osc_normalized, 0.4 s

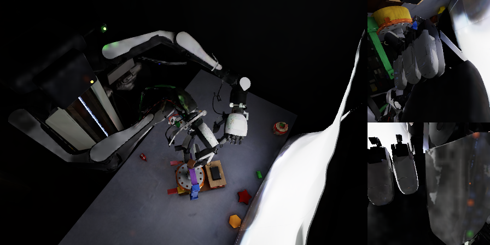R 451 44 249, 4 -71 -71, -100 -5 -1, 20, tips 9 93 77, 10 47 81, 20 75 15, 38 74 5, 55 71 -2. L 458 236 147, -55 -52 -66, 69 -72 0, 30, tips 22 -99 76, 22 -42 76, 18 -72 14, 37 -71 3, 52 -70 -7. Camera 555 -161 951, -28 41 -87, 83 56 0

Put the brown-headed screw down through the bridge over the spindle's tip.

[0.000, -0.002, -0.002, -0.002, -0.010, -0.429, 1.00, 0.000, 0.000, 0.000, 0.000, 0.000, 0.000, 0.000, 0.000, 0.000, 0.000, 0.000, 0.000, 0.000, 0.000, 0.000, 0.000, 0.000, 0.000, 0.000, 0.000, 0.000, 0.25, 0.000, 0.000, 0.000, 0.000, 0.000, 0.000, 0.000, 0.000, 0.000, 0.000, 0.000, 0.000, 0.000, 0.000, 0.000]
